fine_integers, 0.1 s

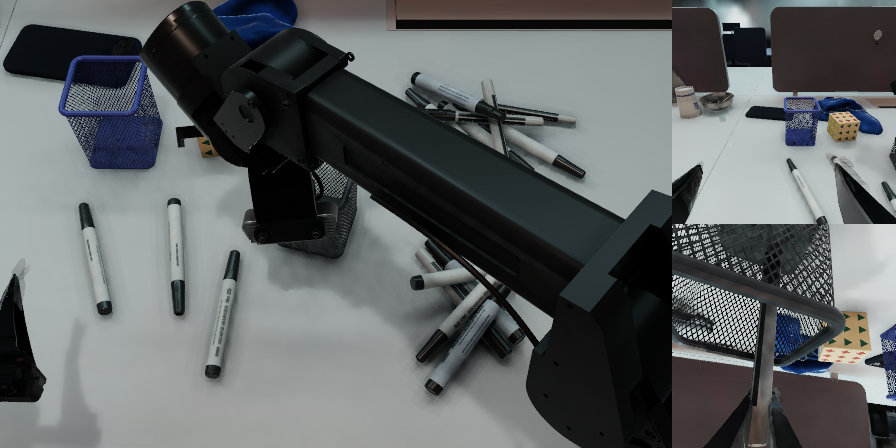R 441 43 130, 65 -8 -76, -2 99 -12, 12. L 247 291 159, 100 -3 -1, -3 -100 1, 88. Camera -24 -16 687, 53 3 -85, 1 -100 -2
44090,4336,12967,-776,24317,-1376,1229,24703,29137,15950,22184,-205,21895,8760

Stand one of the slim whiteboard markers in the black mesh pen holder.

44092,4358,12978,-776,24317,-1359,0,24703,29137,15964,22180,-207,21900,8760
